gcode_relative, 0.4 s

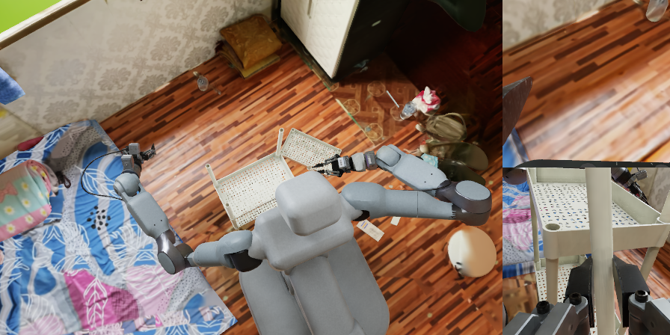R 198 -159 567, 30 93 -22, 95 -26 19, 15. L 661 456 378, 75 -30 -59, -37 -93 -1, 101. Camera -99 204 2017, 27 -10 -96, -39 -92 -2

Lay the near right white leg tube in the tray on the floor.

T1 G91 G1 X14.5 Y-17.7 Z-53.8 A-0.6 B0.4 C-3.1 S0.0
